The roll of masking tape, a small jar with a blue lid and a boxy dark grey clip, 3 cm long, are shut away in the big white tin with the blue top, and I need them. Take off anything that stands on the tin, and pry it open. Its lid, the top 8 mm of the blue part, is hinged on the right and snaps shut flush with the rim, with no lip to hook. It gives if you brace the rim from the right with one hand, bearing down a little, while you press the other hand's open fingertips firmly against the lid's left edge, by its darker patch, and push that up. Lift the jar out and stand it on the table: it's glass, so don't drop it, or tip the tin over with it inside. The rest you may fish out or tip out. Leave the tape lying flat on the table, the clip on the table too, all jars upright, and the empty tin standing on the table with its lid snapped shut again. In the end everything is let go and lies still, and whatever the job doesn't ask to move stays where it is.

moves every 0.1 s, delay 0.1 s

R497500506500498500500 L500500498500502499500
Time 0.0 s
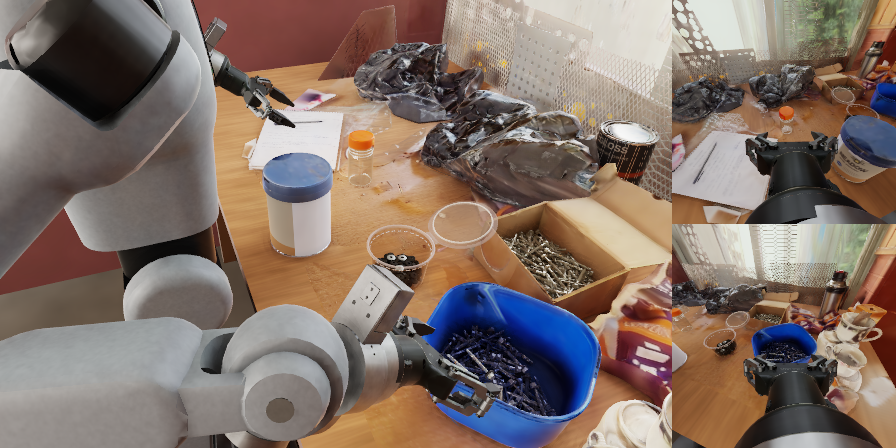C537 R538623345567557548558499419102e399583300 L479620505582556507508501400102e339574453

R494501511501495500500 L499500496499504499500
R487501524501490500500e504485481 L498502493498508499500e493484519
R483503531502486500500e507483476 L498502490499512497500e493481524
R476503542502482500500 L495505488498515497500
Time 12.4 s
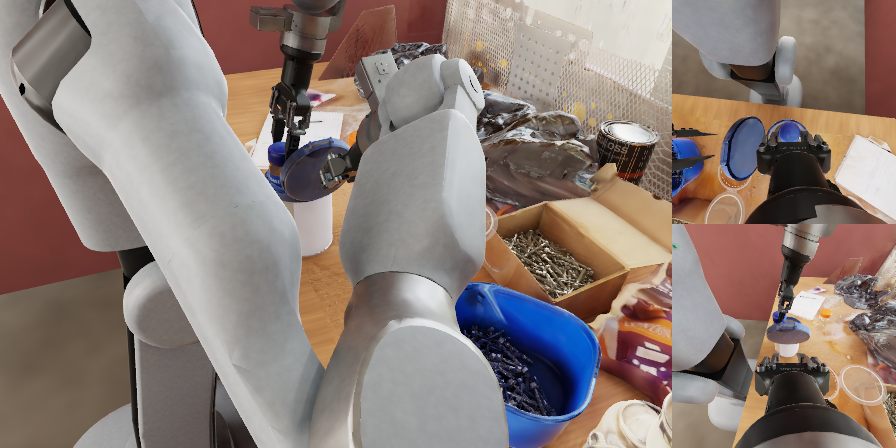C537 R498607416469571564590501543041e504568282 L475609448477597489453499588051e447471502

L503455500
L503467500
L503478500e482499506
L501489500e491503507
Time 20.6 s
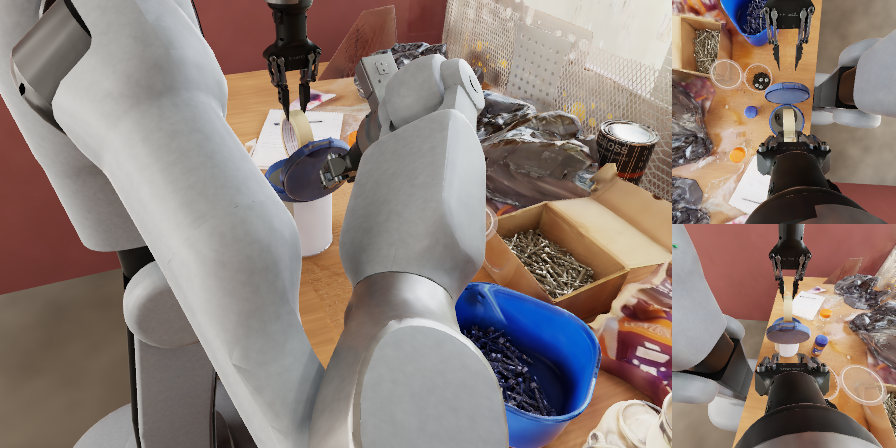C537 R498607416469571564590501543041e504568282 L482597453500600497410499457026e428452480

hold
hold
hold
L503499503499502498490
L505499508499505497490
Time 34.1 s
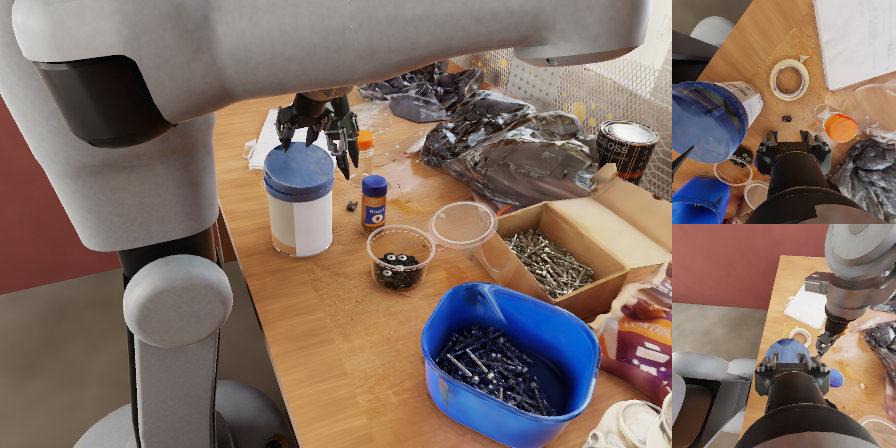C537 R479613456476584549590500543041e541520346 L508639479522597491536500593056e435508531

R500518503497500498500e496481524 L498464499501501500519
R503516501498500497500 L498477499500501500505
R503514500 L498490499e502478489
R502512499498500499500e495483516 L498498500e511475486
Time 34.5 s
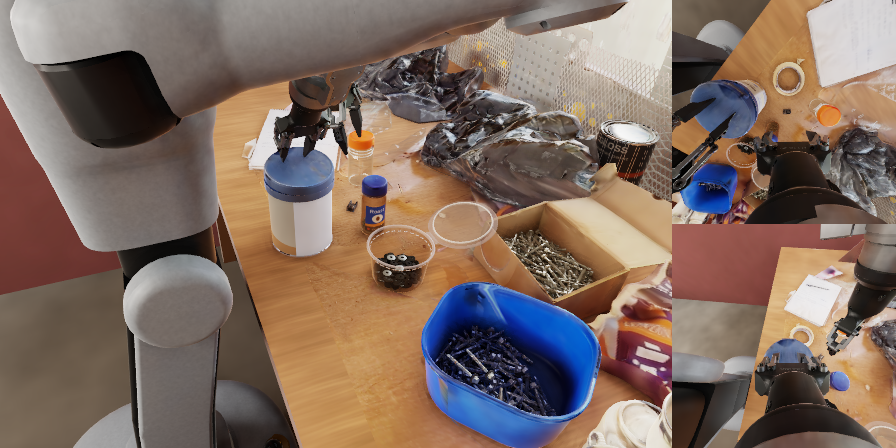C537 R479619457478586546590500543041e540517354 L508625479523597491537500593080e429497528

R501504499e492474515 L497501502
R505500497 L497501501
R506489492 Le510484489
R506478488e492470485 Le513480485
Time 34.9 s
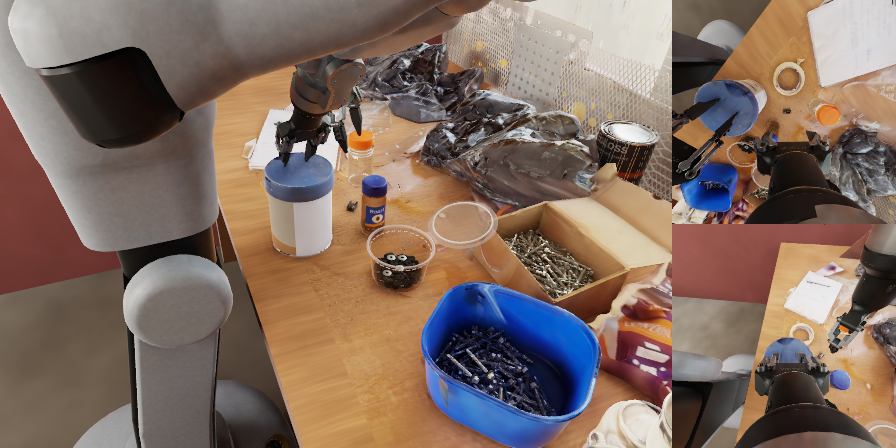C537 R479620456478586545590500544041e538510355 L508625479523597491537500593080e432491524

R512471479503501501500e491465466 L499501501
R518470470505500501500 L499501500
R521476461507501503539
R521480459510501505539 Le511483486
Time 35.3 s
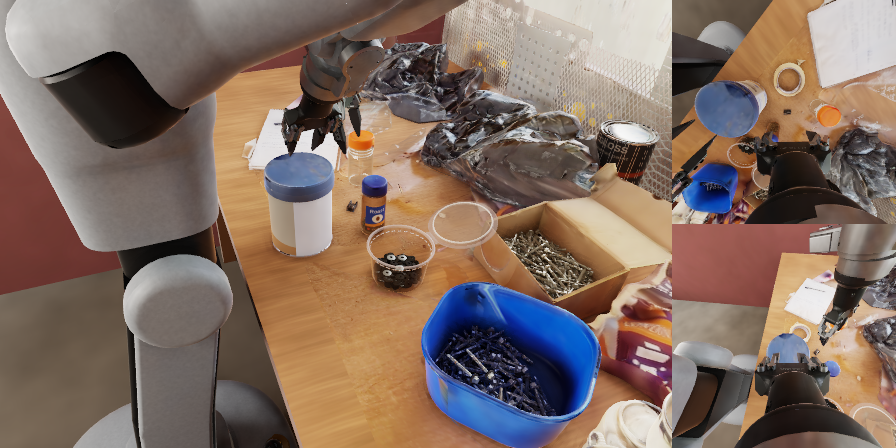C537 R484609447476583550590500544046e535501340 L508625479522597491537500593080e434487522

R516488465507501505528 Le513481484
R512492477504502503510
R506496490
R502499497
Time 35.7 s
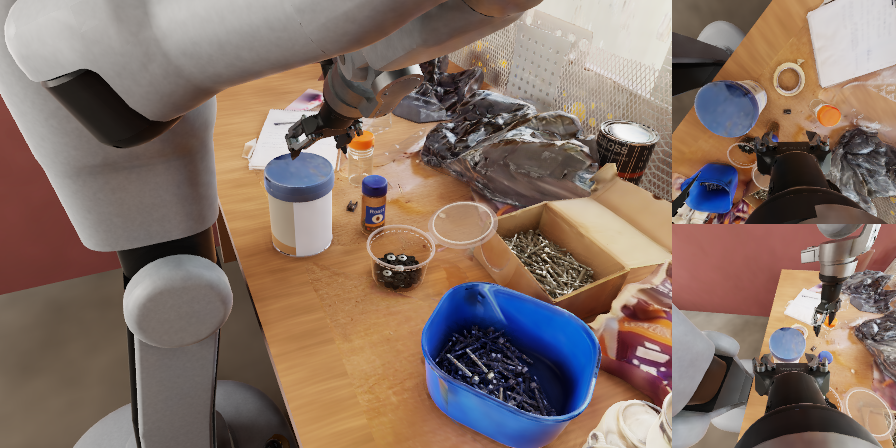C537 R489604436472577558590500543079e531502317 L508625479522597491537500593080e437484519

hold
hold
hold
hold
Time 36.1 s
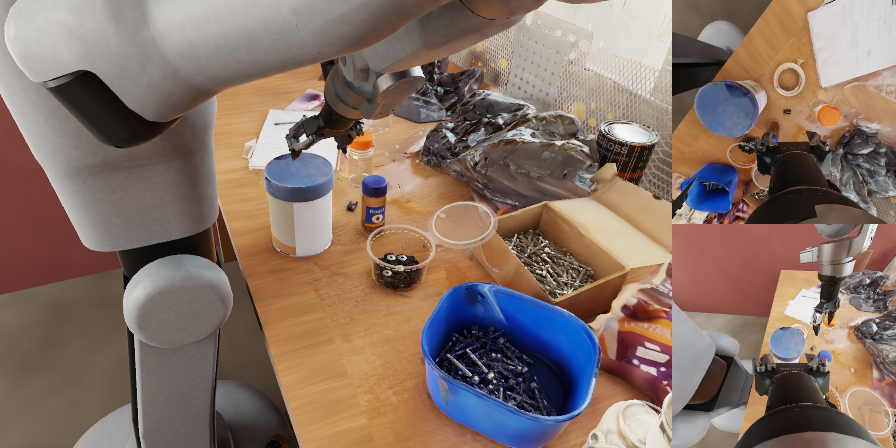C537 R490604435472577558590500543079e530502316 L508625479522597491537500593080e437483518

hold
hold
hold
hold
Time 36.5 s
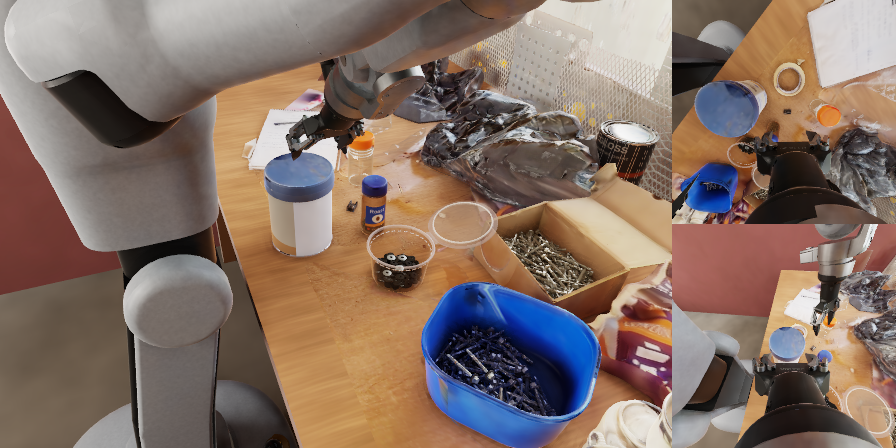C537 R490604435472577558590500543079e530502316 L508625479522597491537500593080e437483518

hold
hold
hold
hold
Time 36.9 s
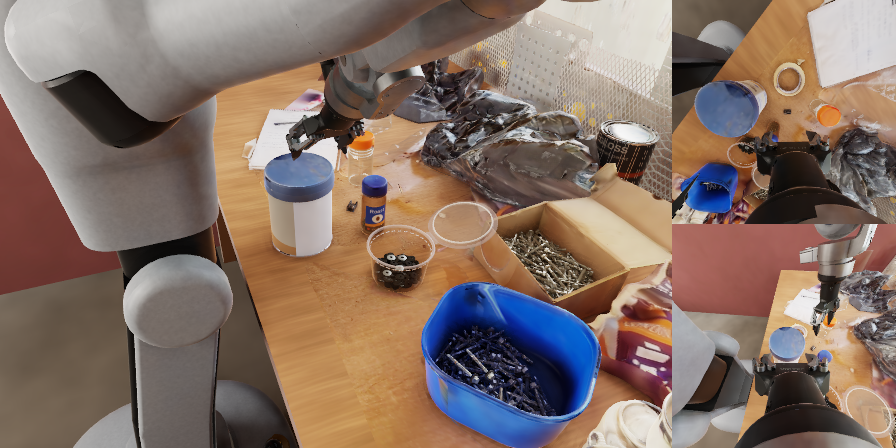C537 R490604435472577558590500543079e530502316 L508625479522597491537500593080e437483518

hold
hold
hold
hold
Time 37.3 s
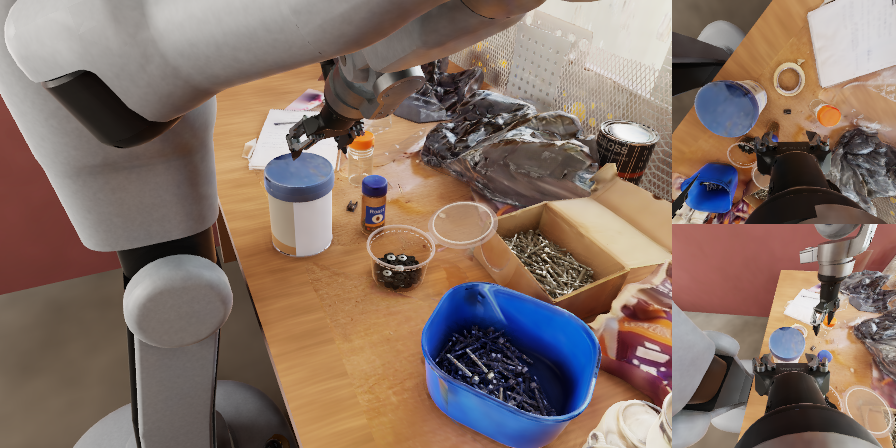C537 R490604435472577558590500543079e530502316 L508625479522597491537500593080e437483518

done
